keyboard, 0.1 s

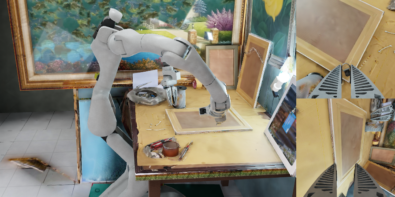R 378 711 1632, 18 58 79, -6 -80 60, 55. L 157 748 1965, 14 96 -23, -81 -3 -59, 25. Base. Camera 823, 0 34 94, 100 0 0

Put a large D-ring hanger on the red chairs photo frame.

L> d14 s9 e1 l1 x4
